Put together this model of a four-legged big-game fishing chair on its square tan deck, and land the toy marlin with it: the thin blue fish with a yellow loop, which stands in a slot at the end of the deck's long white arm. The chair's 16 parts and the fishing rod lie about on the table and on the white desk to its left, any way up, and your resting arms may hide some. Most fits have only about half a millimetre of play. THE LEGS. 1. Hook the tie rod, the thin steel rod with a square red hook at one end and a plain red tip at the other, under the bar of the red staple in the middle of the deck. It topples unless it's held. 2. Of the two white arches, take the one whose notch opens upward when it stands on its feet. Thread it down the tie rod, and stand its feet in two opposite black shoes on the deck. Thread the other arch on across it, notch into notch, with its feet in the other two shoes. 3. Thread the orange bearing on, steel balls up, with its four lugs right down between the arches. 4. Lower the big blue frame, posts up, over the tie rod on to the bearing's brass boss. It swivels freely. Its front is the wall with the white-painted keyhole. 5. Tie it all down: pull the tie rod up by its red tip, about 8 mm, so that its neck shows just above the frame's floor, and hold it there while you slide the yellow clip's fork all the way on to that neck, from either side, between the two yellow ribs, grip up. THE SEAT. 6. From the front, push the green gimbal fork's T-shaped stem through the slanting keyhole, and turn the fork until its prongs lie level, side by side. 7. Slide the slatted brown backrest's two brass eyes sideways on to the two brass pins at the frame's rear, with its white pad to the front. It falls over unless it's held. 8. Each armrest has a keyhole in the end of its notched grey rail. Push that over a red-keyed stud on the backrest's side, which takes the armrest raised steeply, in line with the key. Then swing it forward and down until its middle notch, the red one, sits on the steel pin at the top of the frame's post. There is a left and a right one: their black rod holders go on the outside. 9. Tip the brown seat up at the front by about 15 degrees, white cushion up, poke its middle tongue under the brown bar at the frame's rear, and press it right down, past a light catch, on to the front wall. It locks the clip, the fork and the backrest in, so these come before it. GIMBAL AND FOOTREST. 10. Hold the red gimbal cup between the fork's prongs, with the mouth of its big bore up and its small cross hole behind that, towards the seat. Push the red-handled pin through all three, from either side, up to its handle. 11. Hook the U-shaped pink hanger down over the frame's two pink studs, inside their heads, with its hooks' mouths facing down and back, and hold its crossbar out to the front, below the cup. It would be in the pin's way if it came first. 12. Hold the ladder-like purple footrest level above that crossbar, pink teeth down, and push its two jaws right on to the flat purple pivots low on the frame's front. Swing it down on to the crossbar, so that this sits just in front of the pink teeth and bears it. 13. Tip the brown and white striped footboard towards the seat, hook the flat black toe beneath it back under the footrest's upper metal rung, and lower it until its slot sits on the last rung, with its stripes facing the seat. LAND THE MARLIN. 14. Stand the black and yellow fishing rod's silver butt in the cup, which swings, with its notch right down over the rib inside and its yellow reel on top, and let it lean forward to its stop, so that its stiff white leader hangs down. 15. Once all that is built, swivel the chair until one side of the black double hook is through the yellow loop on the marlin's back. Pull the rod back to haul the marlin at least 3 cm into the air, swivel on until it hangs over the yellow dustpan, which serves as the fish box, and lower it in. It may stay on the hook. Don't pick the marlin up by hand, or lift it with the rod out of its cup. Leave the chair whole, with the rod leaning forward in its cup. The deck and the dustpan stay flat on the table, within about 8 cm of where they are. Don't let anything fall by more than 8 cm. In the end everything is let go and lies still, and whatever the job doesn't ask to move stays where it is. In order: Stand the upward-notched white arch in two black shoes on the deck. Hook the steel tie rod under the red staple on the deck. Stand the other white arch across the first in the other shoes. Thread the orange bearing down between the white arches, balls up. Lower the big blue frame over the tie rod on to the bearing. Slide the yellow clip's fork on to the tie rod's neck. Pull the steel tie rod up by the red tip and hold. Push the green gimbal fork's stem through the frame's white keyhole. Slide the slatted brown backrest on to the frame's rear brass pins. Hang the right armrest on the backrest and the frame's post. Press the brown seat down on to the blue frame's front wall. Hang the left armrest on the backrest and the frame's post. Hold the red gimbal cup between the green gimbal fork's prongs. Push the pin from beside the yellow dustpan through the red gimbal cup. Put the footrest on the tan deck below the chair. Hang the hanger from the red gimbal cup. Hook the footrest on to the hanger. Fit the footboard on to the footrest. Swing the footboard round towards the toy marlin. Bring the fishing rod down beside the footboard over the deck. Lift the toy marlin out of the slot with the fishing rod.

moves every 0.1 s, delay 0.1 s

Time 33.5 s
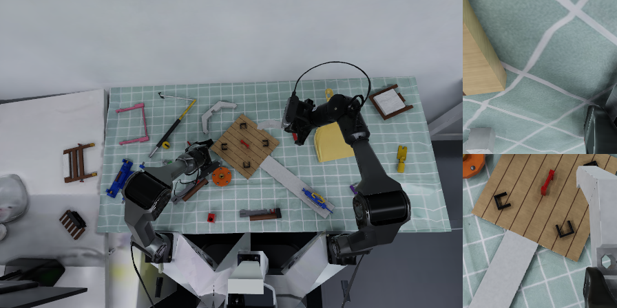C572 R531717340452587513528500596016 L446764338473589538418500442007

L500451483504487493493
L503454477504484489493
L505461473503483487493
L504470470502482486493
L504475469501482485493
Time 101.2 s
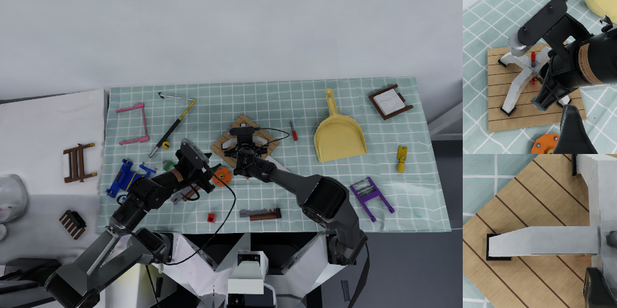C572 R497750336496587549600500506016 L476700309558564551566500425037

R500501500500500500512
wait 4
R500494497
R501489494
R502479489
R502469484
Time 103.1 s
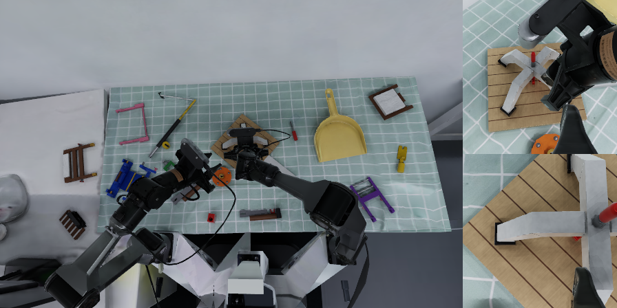C572 R497743332496587549600501506028 L476700309558564551566500425037

hold
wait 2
R499497494497498499500
R498494487494495498500
R494496482491490498540
R491498480489487498540
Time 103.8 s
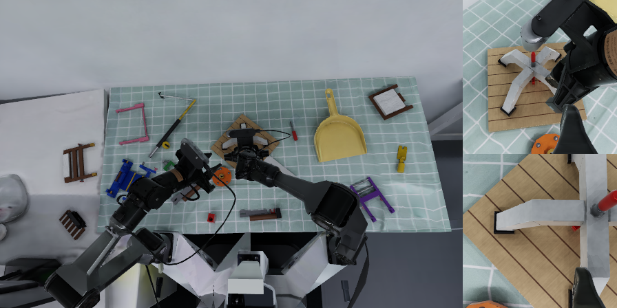C572 R497742329496589545600499509035 L476700309558564551566500425037

R488503479488483498540
R488505479487481498532
R487506480488479500519
R486506482488479501507
R487506485489479502500
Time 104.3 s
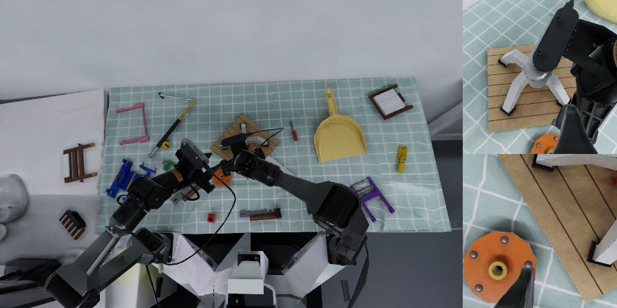C572 R492744318489596525593501537093 L476700309558564551566500425037

R486505488491478502500
R487506489492478503500
R487507490493477503500
R488506492494477505500
R488504494495477505500
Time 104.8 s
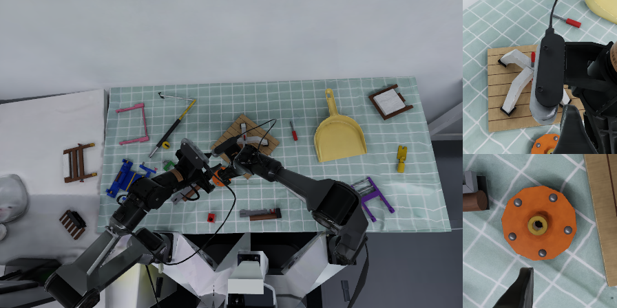C572 R488744313480597510578510562093 L476700309558564551566500425037

R488503496497477506500
R489502497498478507500
R490501499500478507500
R491500500501478507500
R493499502502477507500
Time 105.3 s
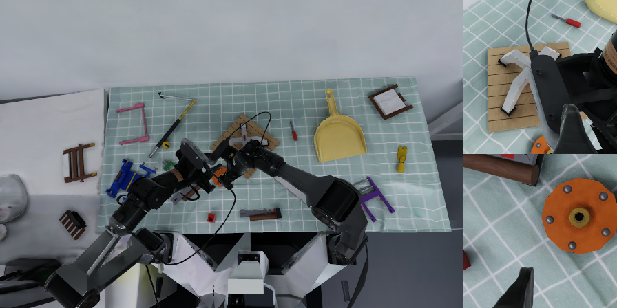C572 R484744310469595498552519583093 L476700309558564551566500425037

R494499503503477507500
R494499504504478508500
R494500504505478508500
R495501505506479508500
R497502506507479508500
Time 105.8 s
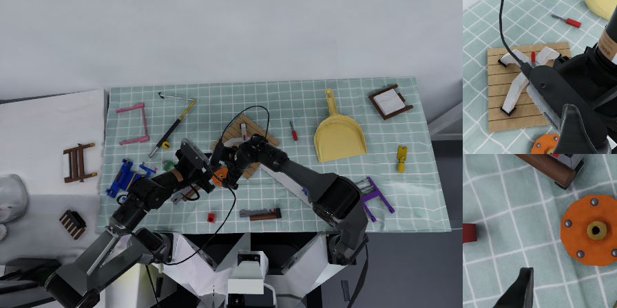C572 R481742309461592491520518596093 L476700309558564551566500425037

R498504506507479507500
R499506506508479507500
R499510505508481506500
R499514505508482506500
R499517506506488504500
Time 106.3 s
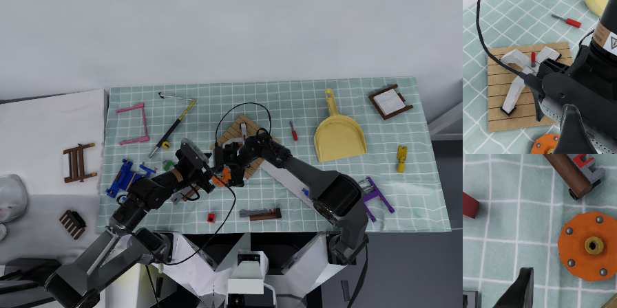C572 R480741310454588487484506599093 L476700309558564551566500425037

R499518506504493503500
R499517506502497502500
R499516505
R499516505501499501500
R499516505
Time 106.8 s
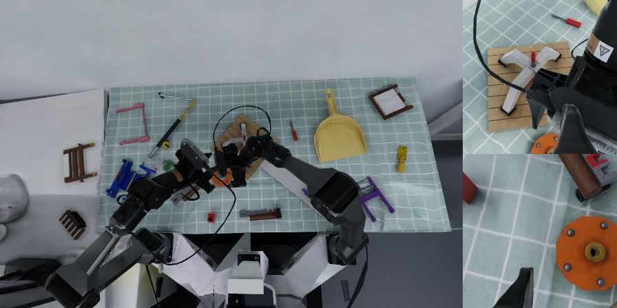C572 R479745310452587487475501597093 L476700309558564551566500425037

R500514505
R501511505
R501509505
R501508505
R501508505
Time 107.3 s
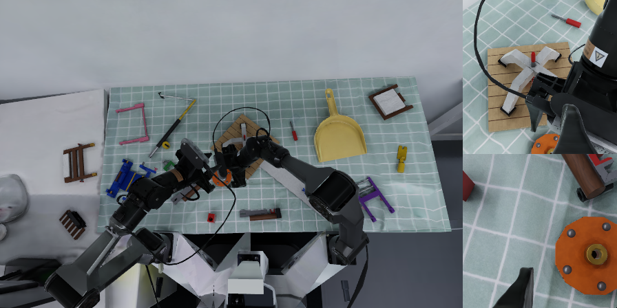C572 R479747311452587487474500597093 L476700309558564551566500425037

R501507504
R501504502
R501502501
hold
hold
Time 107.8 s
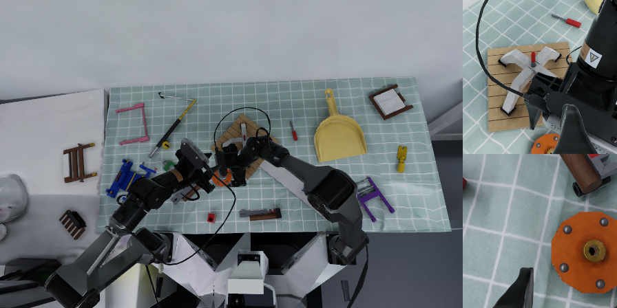C572 R479749312452587487476501597093 L476700309558564551566500425037

hold
R496507500
R492513499
R488518499
R486518498500499499500
R486515497
R487510498
